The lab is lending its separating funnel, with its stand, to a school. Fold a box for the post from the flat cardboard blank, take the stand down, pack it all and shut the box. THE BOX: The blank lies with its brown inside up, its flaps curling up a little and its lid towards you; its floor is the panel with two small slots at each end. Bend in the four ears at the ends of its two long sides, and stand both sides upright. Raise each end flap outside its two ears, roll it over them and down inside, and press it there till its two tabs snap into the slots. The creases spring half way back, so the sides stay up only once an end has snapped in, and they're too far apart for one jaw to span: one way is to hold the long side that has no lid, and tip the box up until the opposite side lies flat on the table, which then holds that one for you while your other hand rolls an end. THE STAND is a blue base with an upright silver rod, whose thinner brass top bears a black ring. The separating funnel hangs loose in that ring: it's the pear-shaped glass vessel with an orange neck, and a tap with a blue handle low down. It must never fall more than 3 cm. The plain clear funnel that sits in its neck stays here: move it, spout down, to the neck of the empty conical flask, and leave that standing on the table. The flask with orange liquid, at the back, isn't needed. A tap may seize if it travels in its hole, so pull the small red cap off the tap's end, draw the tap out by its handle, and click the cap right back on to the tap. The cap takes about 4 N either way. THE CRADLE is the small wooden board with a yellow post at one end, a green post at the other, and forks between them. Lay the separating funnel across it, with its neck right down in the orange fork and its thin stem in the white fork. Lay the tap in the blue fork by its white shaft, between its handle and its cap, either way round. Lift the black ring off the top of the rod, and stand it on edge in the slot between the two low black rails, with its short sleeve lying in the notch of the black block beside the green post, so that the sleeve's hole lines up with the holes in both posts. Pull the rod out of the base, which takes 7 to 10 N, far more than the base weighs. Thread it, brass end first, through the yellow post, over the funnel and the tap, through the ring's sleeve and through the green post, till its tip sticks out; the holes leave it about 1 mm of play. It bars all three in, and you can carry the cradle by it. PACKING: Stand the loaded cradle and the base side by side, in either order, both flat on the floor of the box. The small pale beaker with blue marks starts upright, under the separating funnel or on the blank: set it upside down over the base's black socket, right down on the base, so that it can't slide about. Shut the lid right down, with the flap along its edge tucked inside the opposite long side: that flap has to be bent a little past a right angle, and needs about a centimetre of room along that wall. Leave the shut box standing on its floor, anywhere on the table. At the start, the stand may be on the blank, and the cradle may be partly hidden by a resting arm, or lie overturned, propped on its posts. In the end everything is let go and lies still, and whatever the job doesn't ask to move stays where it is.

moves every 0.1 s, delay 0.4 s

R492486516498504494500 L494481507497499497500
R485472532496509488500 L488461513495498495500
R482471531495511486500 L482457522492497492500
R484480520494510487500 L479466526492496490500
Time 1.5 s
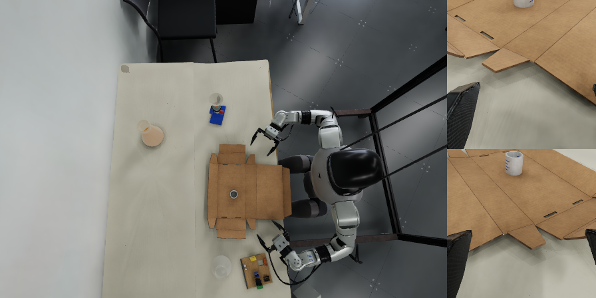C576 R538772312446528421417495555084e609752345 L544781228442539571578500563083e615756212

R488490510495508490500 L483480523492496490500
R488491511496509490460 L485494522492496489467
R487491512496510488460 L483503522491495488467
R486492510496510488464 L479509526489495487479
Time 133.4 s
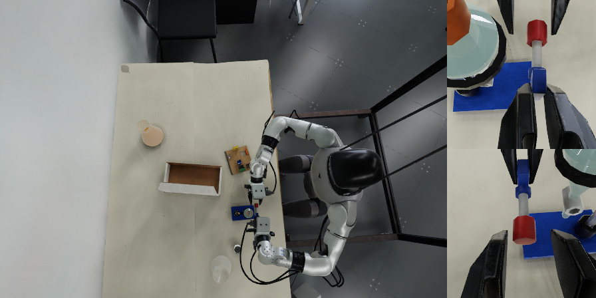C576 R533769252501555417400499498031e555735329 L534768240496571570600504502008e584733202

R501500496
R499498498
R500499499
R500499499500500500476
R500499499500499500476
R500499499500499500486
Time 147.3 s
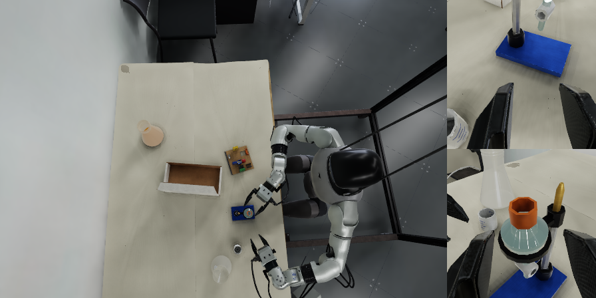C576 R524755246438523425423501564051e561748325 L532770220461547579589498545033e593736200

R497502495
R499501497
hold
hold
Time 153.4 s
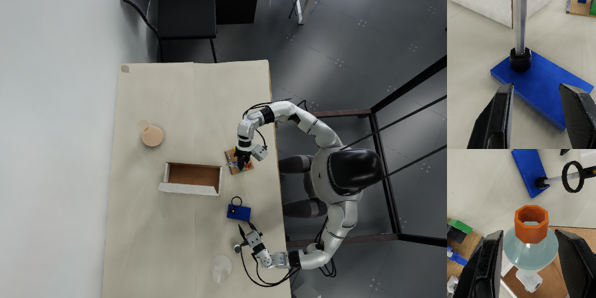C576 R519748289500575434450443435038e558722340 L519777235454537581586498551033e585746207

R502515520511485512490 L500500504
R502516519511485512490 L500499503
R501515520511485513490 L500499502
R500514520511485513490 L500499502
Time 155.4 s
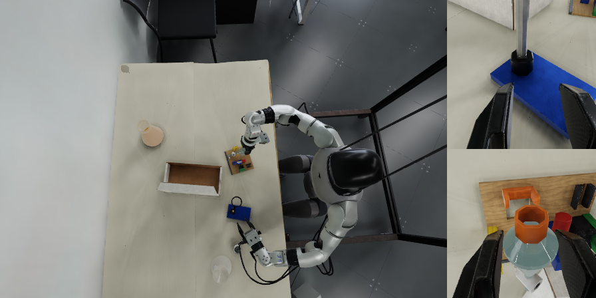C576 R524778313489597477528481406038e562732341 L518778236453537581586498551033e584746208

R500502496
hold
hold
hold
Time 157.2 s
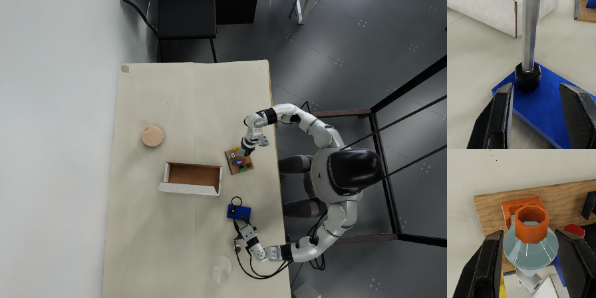C576 R523784312483595475525480405038e565734343 L513780241453535581587499550033e579748213

R501505501 L497505504
R500503499 L498505503
L498504504
L497505506
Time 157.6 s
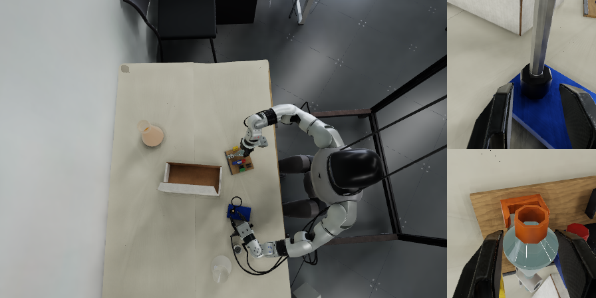C576 R522785312482595475524480405038e565735343 L511783243453536581586498551033e575749217

L497505506
L498504504
L499503501
L500502500
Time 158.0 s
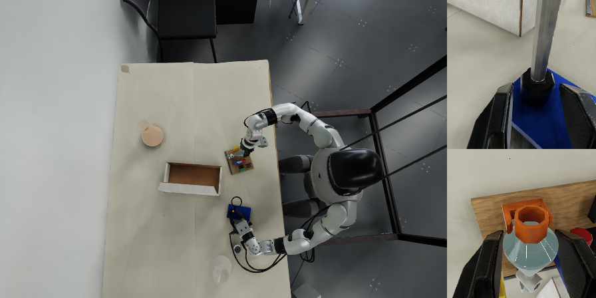C576 R522786312482595475524479405038e565734344 L510784245454536581586498551033e573749219

L500502500
hold
L500502500499500500476
L500501500500500500476
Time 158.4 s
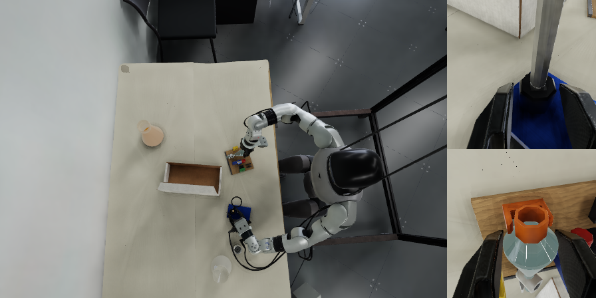C576 R522786312482595475524480405038e565734343 L509785246454536581586498551033e572749220

L500501500500500500485
L500501500500500500485
L500500500500500500485
hold
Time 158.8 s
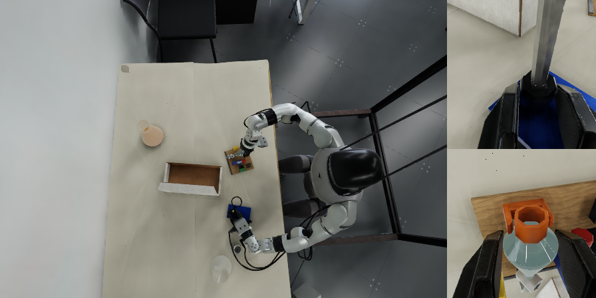C576 R522786312481595475525480405038e565734343 L509785246453537580586498551025e572749221

hold
hold
hold
R500500500500500500514
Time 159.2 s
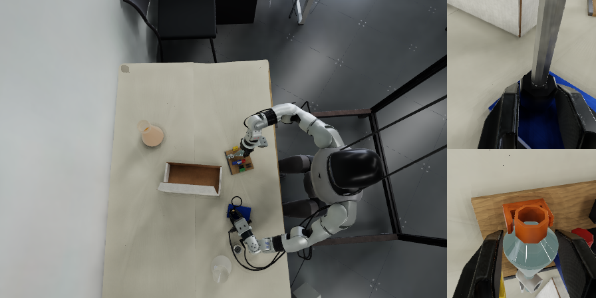C576 R522786312481595475525480405038e565734343 L509785246454537581586499550024e572749221

R500500500500499500507
hold
R499499502
R499498501
R499498501
R499498501
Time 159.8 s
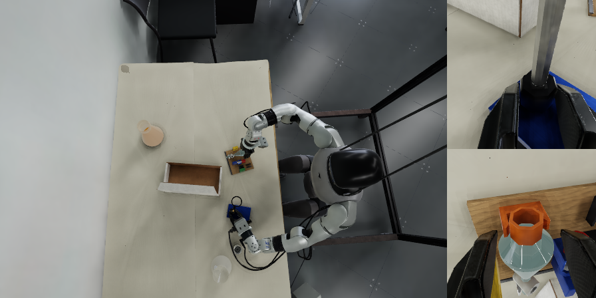C576 R523787312482595475525479406046e565734343 L509785246454537581586498551024e572749221

R502485504
R505472508
R509464502495502501500
R513465494491503501500
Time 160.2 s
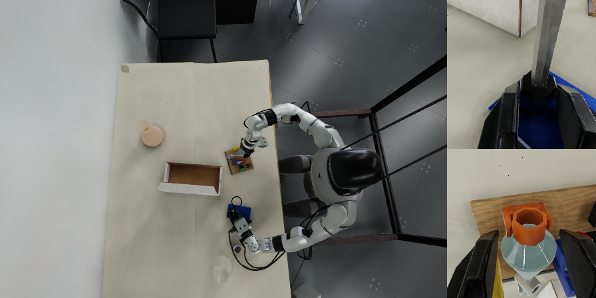C576 R523787312482595475526480405045e565734344 L509785246454537580586498551024e572749221

R516468480485507502500
R517470471481509503500
R512476466479510503479
R506480468480509504479
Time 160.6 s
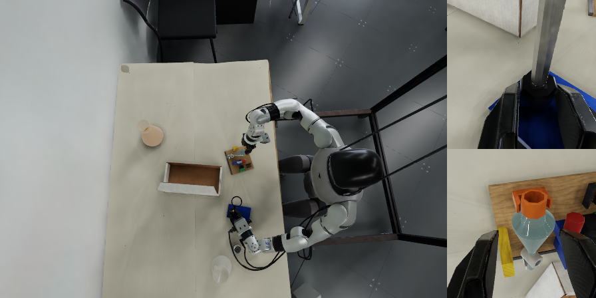C576 R524778315480595475524480405045e567730347 L509785246454537580586498551024e572749221

R502484472482509504488
R501485475483509504500
R499487476483509504500
R498489476484509504500
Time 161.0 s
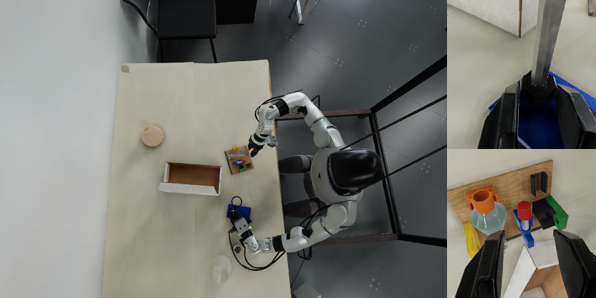C576 R529770309475589462516465408036e573727352 L509785246454537580586498551024e572749221

R497490476484509503500
R496491476484510504500
R495493476483511504500
R495493476483511504500
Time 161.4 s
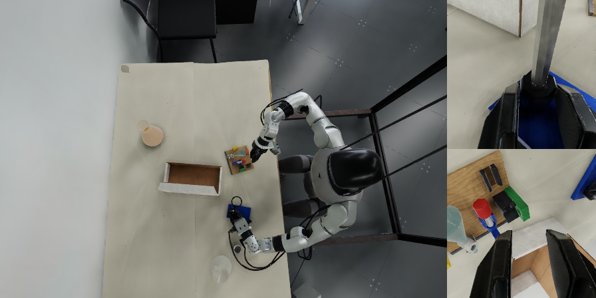C576 R530766299466578447508447416024e577730353 L509785246454537580586498551024e572749221

R494493475482511505500
R494494474482511505500
R494496473482512504500
R495497472482512504500
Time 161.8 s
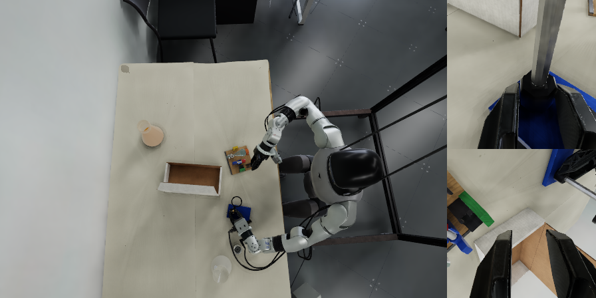C576 R529763289457565437501431428024e579737352 L509785246454537580586498551024e572749221

R495498472482512504500
R496498472482511504500
R496497472482511504500
R497499473482511504500
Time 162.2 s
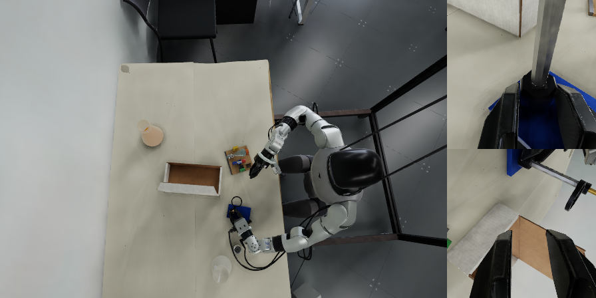C576 R527761279445547431497416446024e581748346 L509785246454537580586499551024e572749221

R499500482489508503500
R500501484490507502500
R500500483490506502500
R501499480488506502500
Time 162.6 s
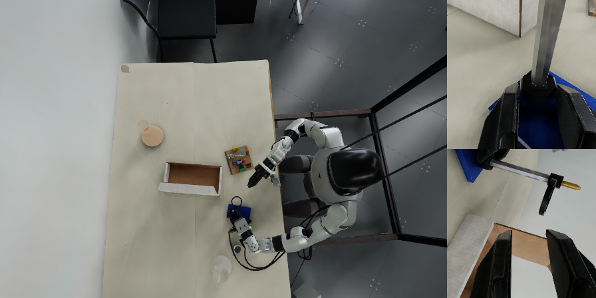C576 R525759270435530430495407465024e583757337 L509785246454537580586499551024e572749221

R502501487493503502500
R503501489494502501500
R504500489494502501500
R504500487494503501500
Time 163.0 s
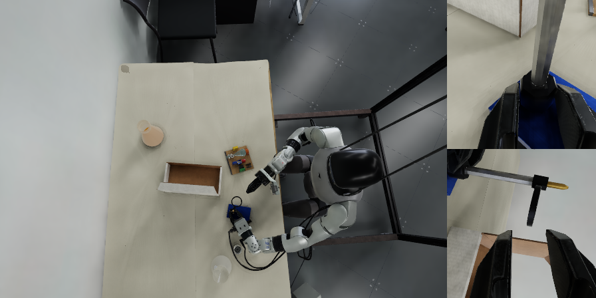C576 R523758264426516434495402482024e586763327 L509785246454537580586499551024e572749221

R504499487494502501500
R504499488494502501500
R504499488494502501500
R504499489495501501500
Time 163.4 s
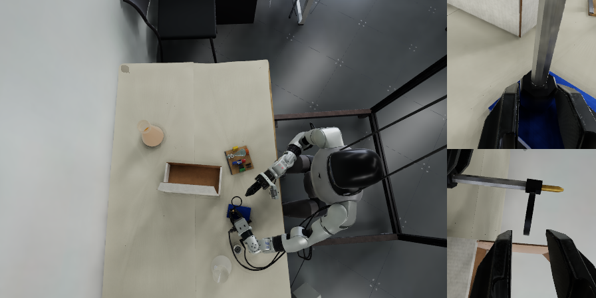C576 R522758261423510436497401489024e587764323 L509785246454537580586499551024e572749221

R505500491497500501500
R506499494
R506498494
R506498494
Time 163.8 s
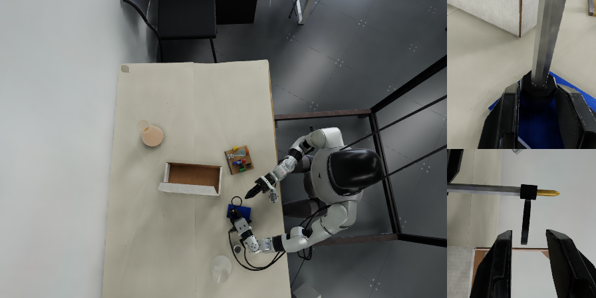C576 R521757258420504440498400496024e588766319 L509785246454537580586499551024e572749221

R506498494
R506499495
R504498497
R502498499
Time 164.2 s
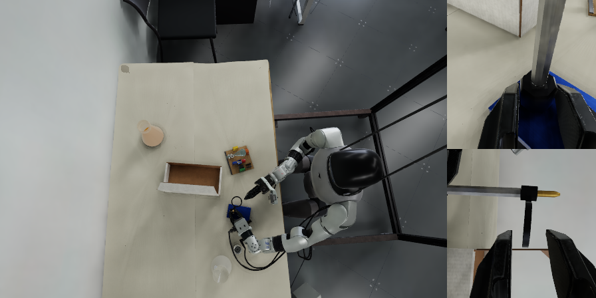C576 R521758258420503441498400497024e589766318 L509785246454537580586499551024e572749221

hold
hold
hold
hold
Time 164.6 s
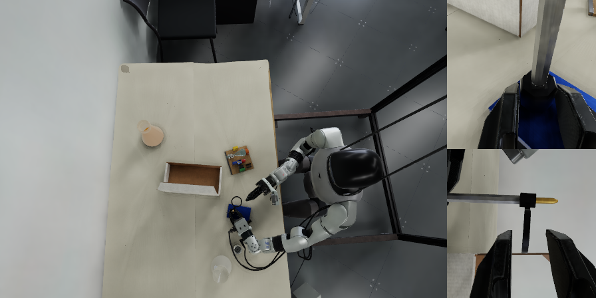C576 R523757256420503440498400498024e589766317 L509785246454537580586499551024e572749221

R492501495
R486501491
R483502489
R488503494
R490503495
R490501496
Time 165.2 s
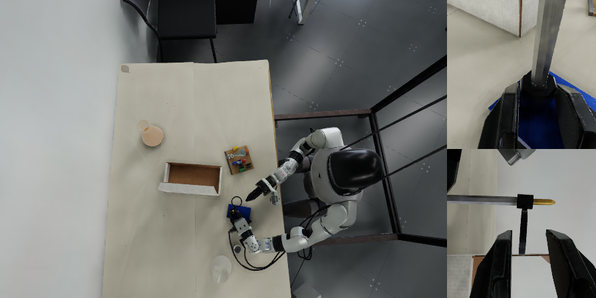C576 R522757255421502439499400498024e589766316 L509785246454537580586499551024e572749221

R490500495
R491500496
R491500495
R491499495
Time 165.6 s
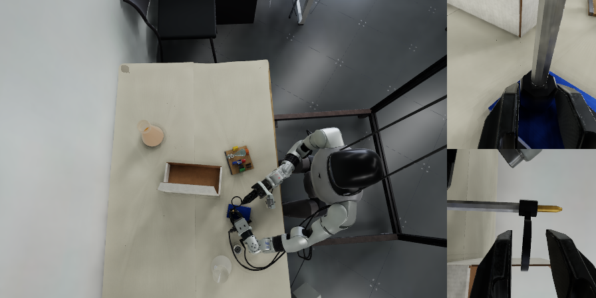C576 R518757253420503440499400497024e585765314 L509785246454537580586499551024e572749221

R491500496
R494500498
R496499499
R498498499
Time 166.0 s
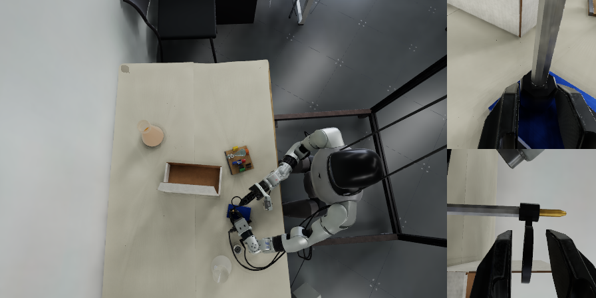C576 R515758251420503440499400497024e582764312 L509785246454537580586499551024e572749221

R498498499
R498498499499500500475
R498498500499500500475
R499498500499500500488
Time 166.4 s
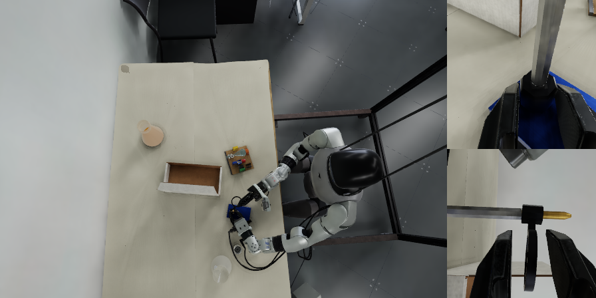C576 R513758250420503440499400497024e581764311 L509785246454537580586499551024e572749221

R500501501500500499495
R500501501500500499495
R500501500501500499495
hold
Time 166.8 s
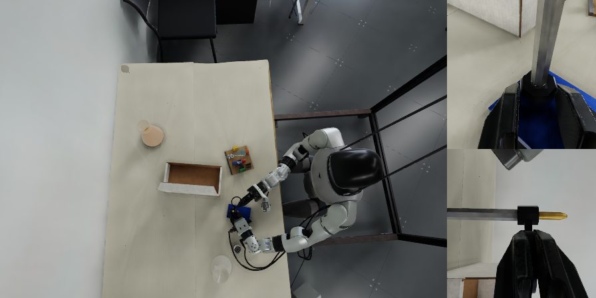C576 R513757250420502440499400498005e581764310 L509785246453537580586498551024e572749221

hold
hold
hold
R500493500
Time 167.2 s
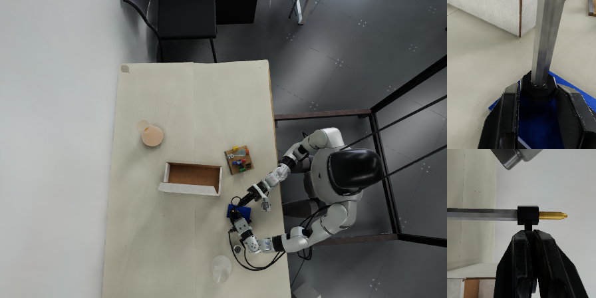C576 R513757250420502440499400498006e581764310 L509785246453537580586498551024e572749221

R500484500
R500477501
R499470501498500503495
R499464500497500505495 L499501498
R499459499496500506495 L499504496
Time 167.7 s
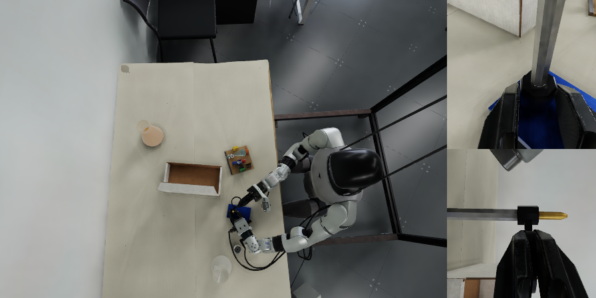C576 R513757250421505439497400497006e580764310 L509785246454537581586498550024e572749221

R499454499495500507495 L500506495498497498490
R500451499494500508495 L500508494497497497490
R502459505488498502495 L502511493497497496490
R505468513483497497494 L503516491496496494490
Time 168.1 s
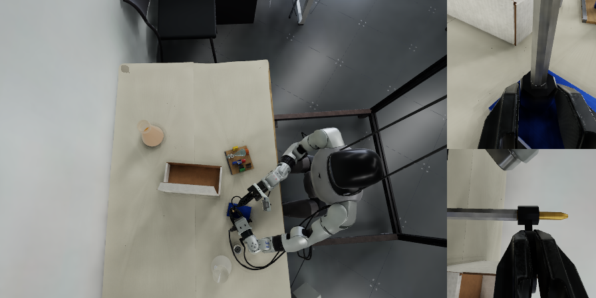C576 R513755250421512440491401492006e579763310 L509783248455534583588499548024e571749221

R507473518479495493494 L502518489496495494490
R507482519480494489494 L501517487496495495490
R506505521485494482495
R506504521484494483495
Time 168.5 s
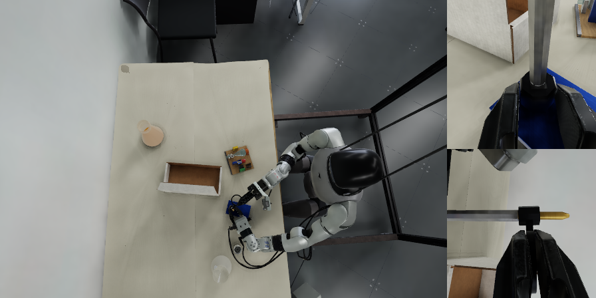C576 R513750252422515440486401493006e577762310 L508780250456531584589502546024e571748221

R506504521484494483495
R506504521485494483495
R507504521485494483495
R507504521485494483495
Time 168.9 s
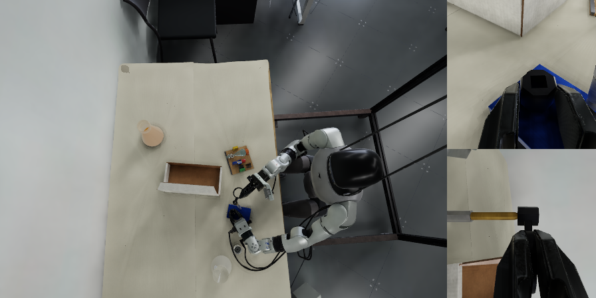C576 R515746258426513434474404511006e580763314 L509785246453537580586499551024e572749221

R506504522484494483495
R506504522484494483495
R506505521484494483495
R505506521485495483495
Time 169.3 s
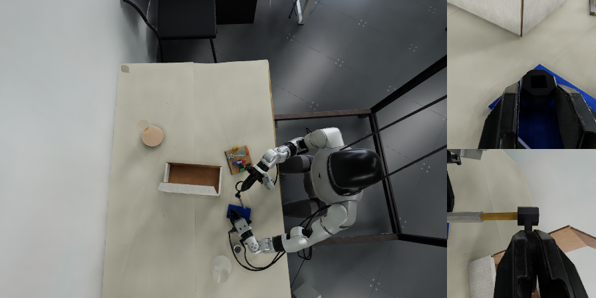C576 R517750266435517426450417525006e583764318 L509785246453537580586499551024e572749221

R504505521486497484495
R504505521486498485495
R504506520487499485495
R504506519487500486495
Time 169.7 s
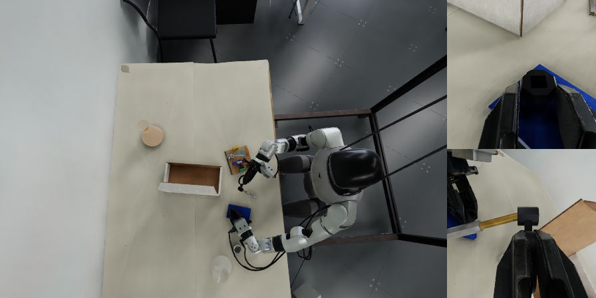C576 R520753274444517419432435533006e586765322 L509785246453537580586499551024e571749221

R503505518488502487495
R502505517488503488495
R502505516488505489495
R502506516488506489495
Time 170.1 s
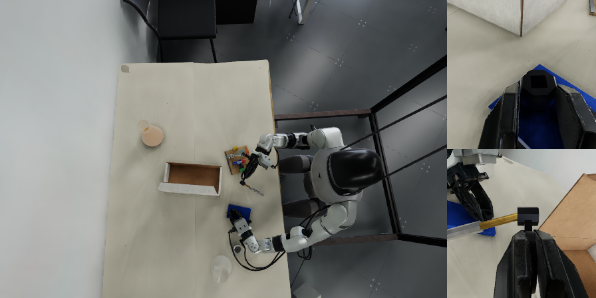C576 R522755280450515415420453539006e588765324 L509785246453537580586499551024e571749221

R502506516489509489495
R502505516489511489495
R501503514490515491495
R500503512491516493495
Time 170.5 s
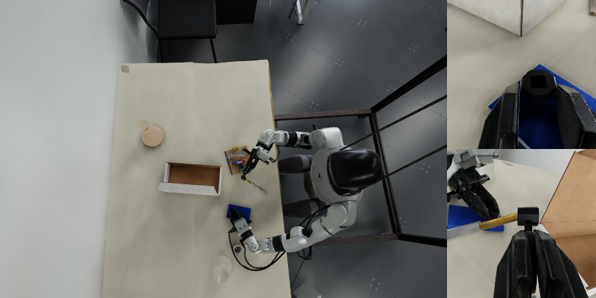C576 R523758285449512415416470546006e591765324 L509785246453537580586499551024e571749221

R500502510494519495495
R499503509496521496495
R499501505499514498495e515500494 Le502501498
R499500501500506500495e507499506 Le502501498
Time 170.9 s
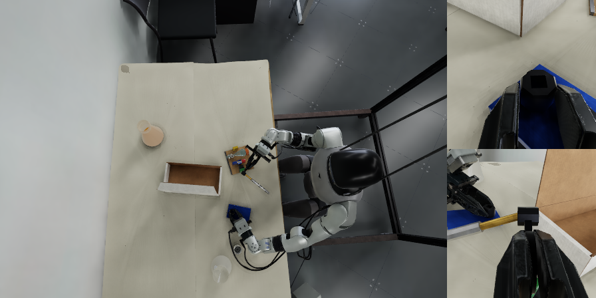C576 R524760290439509421421487560006e597766322 L509785246453537580586499551024e571749221

R500501502500509499495
R501500500497508499495e510499498 Le502500497
R501499500498506499495e507499502 Le502500497
Re502498510 Le502500497
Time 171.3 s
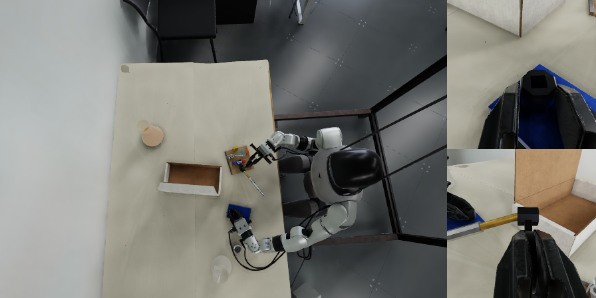C576 R524761293425509434434494575006e603766317 L509785246453537580586499551024e571749221

R501501500498508499495
R501501500498508499495e508499498 Le502500497
R501500500499506499495e506499502 Le502501497
R500501501500508499495
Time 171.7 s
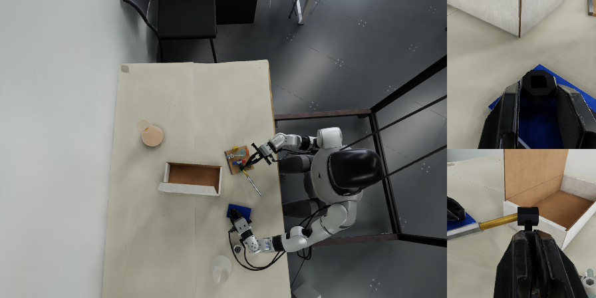C576 R523762294420510441440494580006e605766318 L509785246454537581586499550024e571749221

R501501500498507499495e507499499 Le502501497
R501501500498505499495e505498503 Le502501497
R501502502500508499495
R501501500498507499495e506499499 Le502501498
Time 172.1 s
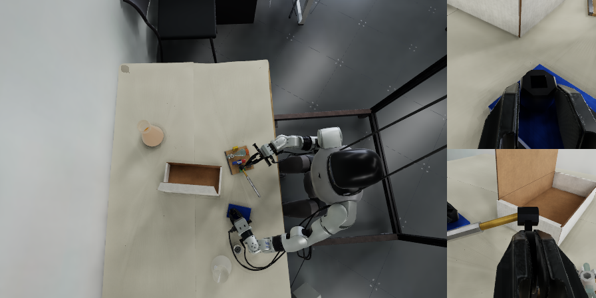C576 R523762295416511447446495584006e607765319 L509785246454537581586499550024e571749221

R501501500499505499495e505499502 Le502501498
R501503501500506499495
R502502501499506499495e505499501 Le502501498
R502504501498509499495
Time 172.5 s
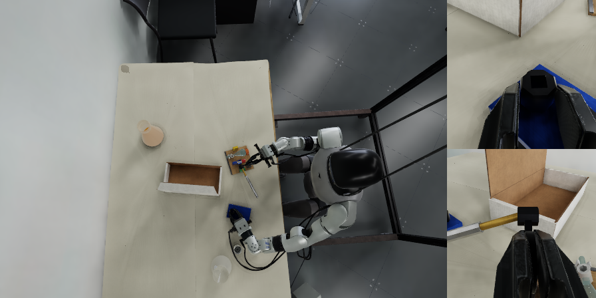C576 R523763295412511454453497588006e609765320 L509785246454537581586499550024e571749221

R501502501499506500495e504499501 Le502500498
R501508500499506500495
R501513500500504500495
R501511500499503499495e504499501 Le502500498
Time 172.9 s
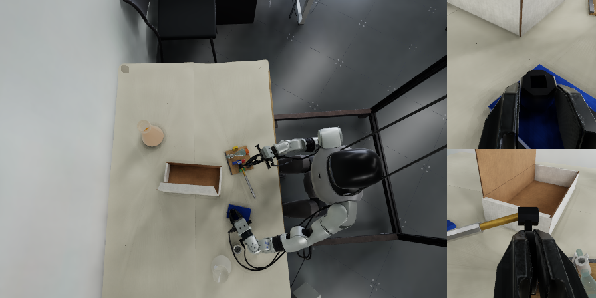C576 R524764296409512460460498592006e610765319 L509785246453537580586499551024e571749221

R501510500500503500495
R501509500
R502511499499503500495
R502507500e502499502 Le502500498
